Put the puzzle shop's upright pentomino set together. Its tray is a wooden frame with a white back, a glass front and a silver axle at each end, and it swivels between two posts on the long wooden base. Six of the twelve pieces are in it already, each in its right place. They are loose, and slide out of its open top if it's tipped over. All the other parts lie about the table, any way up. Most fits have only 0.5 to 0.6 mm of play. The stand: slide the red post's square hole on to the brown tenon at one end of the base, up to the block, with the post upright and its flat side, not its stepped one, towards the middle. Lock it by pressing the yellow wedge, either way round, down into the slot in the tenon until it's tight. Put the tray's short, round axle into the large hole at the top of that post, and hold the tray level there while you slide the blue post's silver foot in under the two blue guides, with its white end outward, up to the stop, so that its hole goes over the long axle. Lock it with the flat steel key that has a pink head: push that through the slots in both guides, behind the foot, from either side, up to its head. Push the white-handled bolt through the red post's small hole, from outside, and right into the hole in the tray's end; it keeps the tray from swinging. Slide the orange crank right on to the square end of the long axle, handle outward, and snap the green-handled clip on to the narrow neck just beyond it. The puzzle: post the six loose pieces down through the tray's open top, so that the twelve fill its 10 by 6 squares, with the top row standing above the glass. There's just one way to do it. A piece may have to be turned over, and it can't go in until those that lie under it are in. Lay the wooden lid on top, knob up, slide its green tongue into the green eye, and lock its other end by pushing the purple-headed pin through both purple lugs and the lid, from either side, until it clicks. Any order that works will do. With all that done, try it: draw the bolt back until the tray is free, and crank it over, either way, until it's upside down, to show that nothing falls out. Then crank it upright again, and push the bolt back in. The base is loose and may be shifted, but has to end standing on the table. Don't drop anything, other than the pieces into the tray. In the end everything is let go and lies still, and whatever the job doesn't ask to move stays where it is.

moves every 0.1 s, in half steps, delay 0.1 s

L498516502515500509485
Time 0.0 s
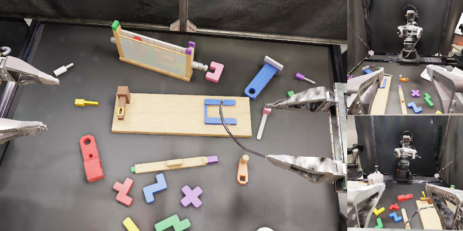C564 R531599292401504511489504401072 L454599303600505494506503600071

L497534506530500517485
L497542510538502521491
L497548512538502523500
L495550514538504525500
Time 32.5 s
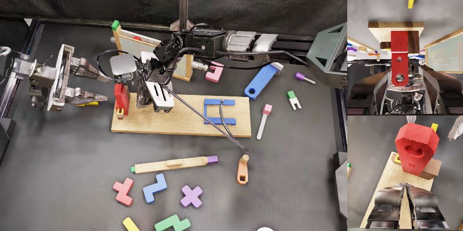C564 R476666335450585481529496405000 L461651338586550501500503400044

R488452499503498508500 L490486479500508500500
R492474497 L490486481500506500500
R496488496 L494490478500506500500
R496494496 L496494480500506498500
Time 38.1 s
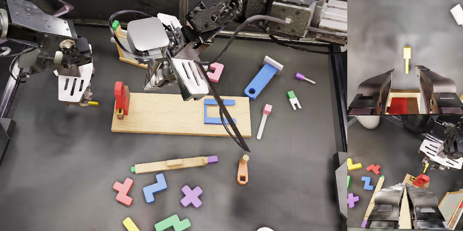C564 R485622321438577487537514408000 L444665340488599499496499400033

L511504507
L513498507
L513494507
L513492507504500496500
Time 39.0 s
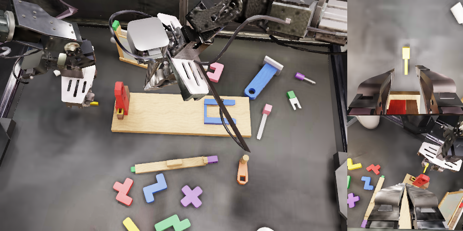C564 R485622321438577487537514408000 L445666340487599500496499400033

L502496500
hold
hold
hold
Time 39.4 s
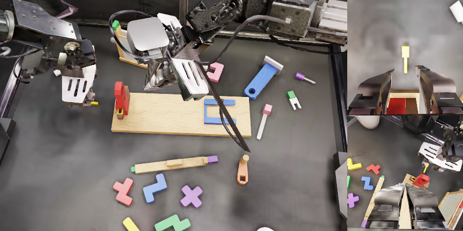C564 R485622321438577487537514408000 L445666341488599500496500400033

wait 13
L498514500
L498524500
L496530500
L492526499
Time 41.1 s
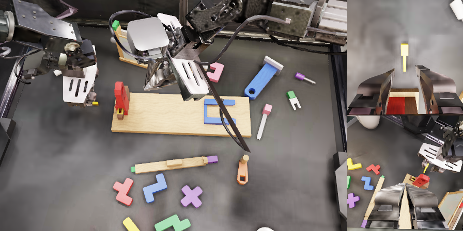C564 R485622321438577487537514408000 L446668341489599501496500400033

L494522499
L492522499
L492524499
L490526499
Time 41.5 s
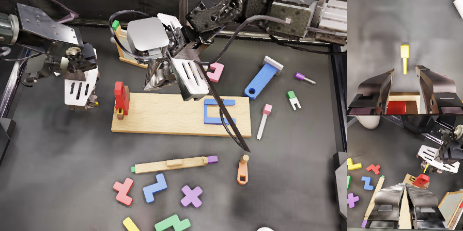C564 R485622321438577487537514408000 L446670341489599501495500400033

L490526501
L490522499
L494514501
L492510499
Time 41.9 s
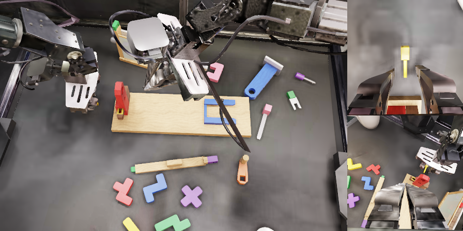C564 R485622321438577487537514408000 L446672341489599501495500400033

L492508501
L494508501
L492508501
L494506499
L498504500
hold
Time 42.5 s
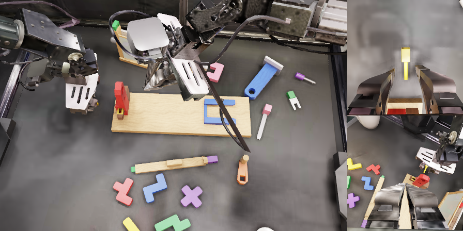C564 R485622321438577487537514408000 L445673340488599501495500400033

hold
hold
L500500500500498498467
L498498502502500498467
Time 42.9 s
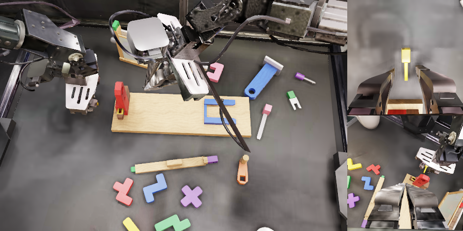C564 R485622321438577487537514408000 L445674340488599500495500400020

L498500502500500498480
hold
hold
hold
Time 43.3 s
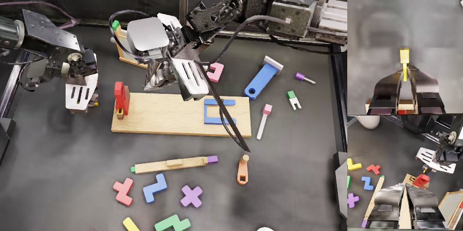C564 R485622321438577487537514408000 L445674341489599500496500400004

hold
hold
hold
hold
hold
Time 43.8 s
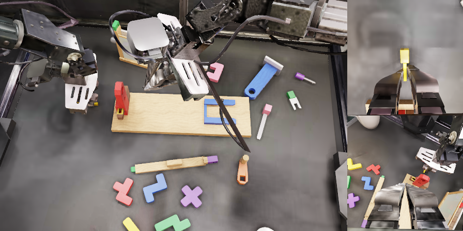C564 R485622321438577487537514408000 L445674341489599500496500400004

hold
L502472500
L502448500
L500432500
L506426501
L510448503
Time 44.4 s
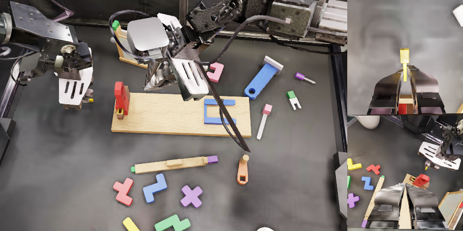C564 R485622321438577487537514408000 L443665340488599500496499400004

L510472503
L512488503
L514490503
L512490503
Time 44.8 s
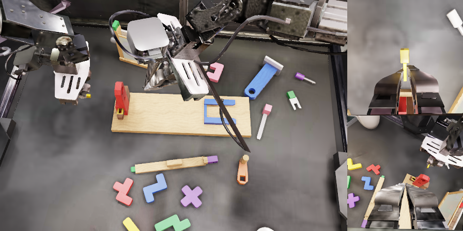C564 R485622321438577487537514408000 L443662340488599500496499400004

L508494501
L506498499
L504498500
L504498500
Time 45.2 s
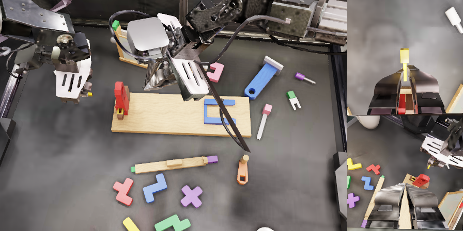C564 R485622321438577487537514408000 L444661341489599500496500400004

hold
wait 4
R509488491512488501536 L509490491508514497496
R517478482524476502536 L518480480514530495496
R525466470532468503527 L528472473517542490496
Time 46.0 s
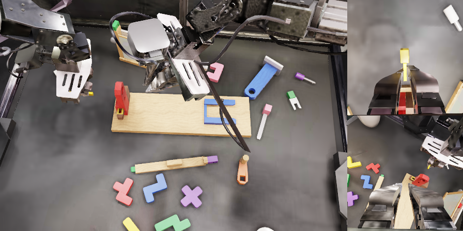C564 R487622321439578488542519411029 L446659340491599505489504401004

R527456460534466503508 L525472470517544492496
R530452457534466503500 L523472468517544492496
R530456457534466503500 L523472468517544492496
R533454459534468503500 L525470468519546492496
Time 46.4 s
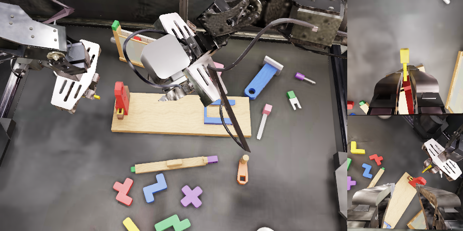C564 R490616316439579491556535425036 L452654335499599515467514407004

R533456459534468503500 L525470468520546494496
R534454457534466503500 L527470466520546494496
R533458459534466501500 L527470466518544494496
R533458459534468501500 L529468467519544492496
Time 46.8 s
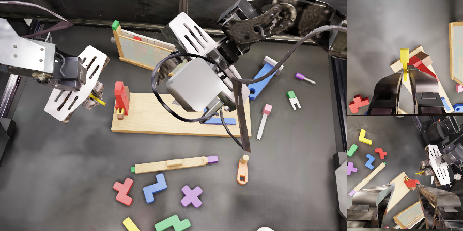C564 R496608311439579496569550447036 L457648329509596525445526421004

R533460459534468501500 L531466467519544492496
R533460459534466501500 L533464467519546492496
R533462461534466501500 L537462467519546492496
R533464465532468501500 L539460468519546490496
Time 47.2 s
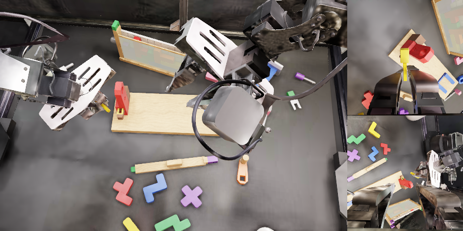C564 R502599304439579501577560477036 L463641322522592532426537444004

R531464465532468501500 L541460466519546490496
R504498474528474502500 L541460466519544488496
R476534480522480500500 L543456466519544488496
R475538488512488499500 L543456466519546488496
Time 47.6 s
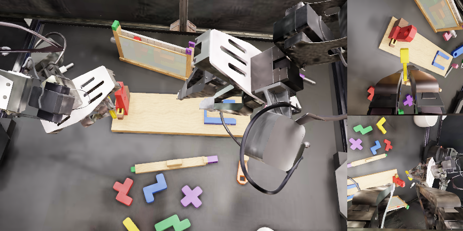C564 R504596300437577504577563499036 L468635317534588533417545466004

R485528493506494497500 L543458464521546490496
R496516496 L543456464521546490496
R498514496 L543458464519546490496
R497512494 L543456464519544488496
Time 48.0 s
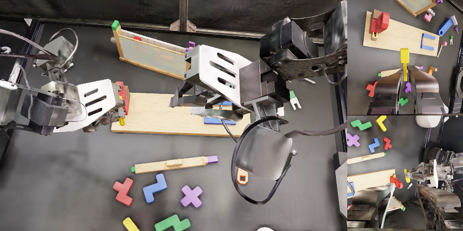C564 R502598300436577505577564504036 L475628311548582532415552495004

R497512494 L541456464519544488496
R498508496 L543454462519546488496
R498506496 L543454464519546486496
R500504498 L543454466519544486496
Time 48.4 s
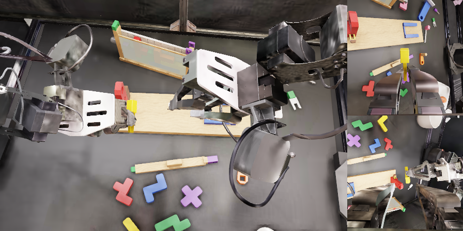C564 R501600299437577505578563504036 L482621304561575525421555526004

L539458464519544486496
L528468475513530491496
L526472478509526491496
L524472480509526491496
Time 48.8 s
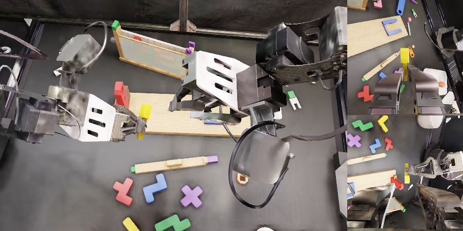C564 R501600299437578505578563505036 L487616300569570518431556546004

L524472480509526491496
L519480488507518493496
L517478492507516493497
L517480492507516493497
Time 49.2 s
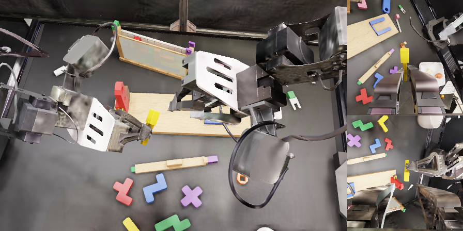C564 R501600299437578505578563505036 L489614296572568512439555557004

L518482494507516493496
L518480494505516494497
L518482498505516494497
L516484497505512494497
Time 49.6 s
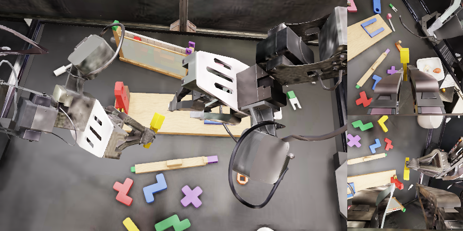C564 R501600299437578505578563505036 L491612294574566507446554565004

L512486501503506494497
L510492503
L508492505
L506492505
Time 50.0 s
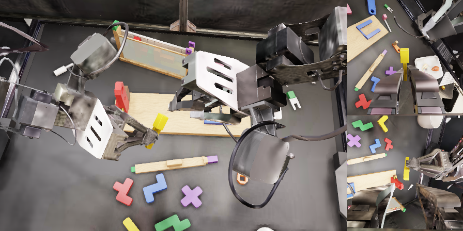C564 R501600299437578505578563505036 L491611294576565505449554567004

L508494503
L508492505
L504496502
hold
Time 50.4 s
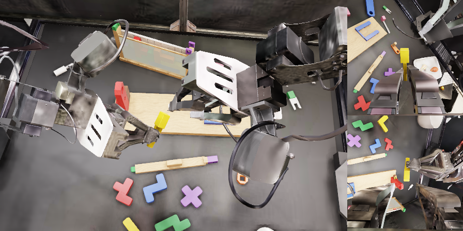C564 R501600299437578505578563505036 L492610294577564505450554568004

hold
hold
hold
hold
L500504500
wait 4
R490510499496498504500
R482518498495496506500
R478524500495496506500
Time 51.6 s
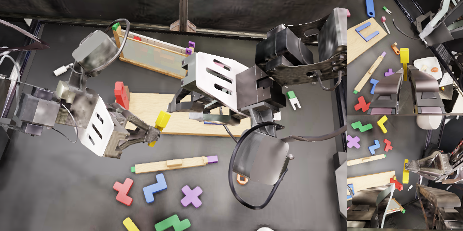C564 R500600298436577503577564504036 L492610294577564505450554568004

R484520503
R488518501
R490518501
R488516503
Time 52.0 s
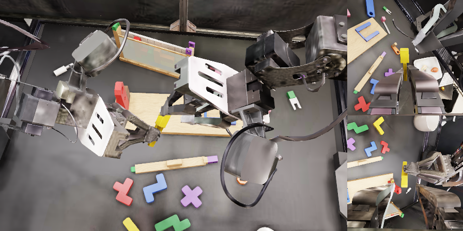C564 R498603298434575501575566504036 L492610294577564505450554568004

R488518503
R488518501
R488518501
R492510501
